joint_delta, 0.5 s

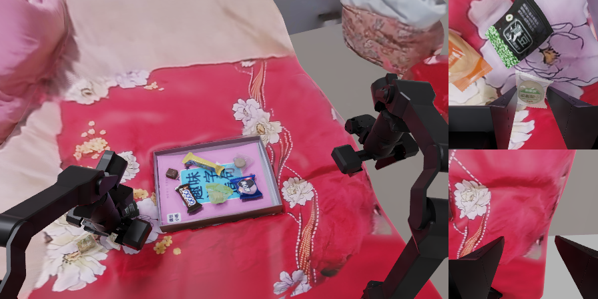R joints -63 106 88 -74 0 -24, 321 -402 108, -3 0 -100, 14 -99 -1, 69. L joints 34 104 64 -53 0 9, 282 205 17, -3 1 -100, -49 -87 1, 36. Camera -57 -3 803, 57 -9 -82, -15 -99 0

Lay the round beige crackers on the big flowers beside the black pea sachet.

R500500500500500500501 L500485528459500505512
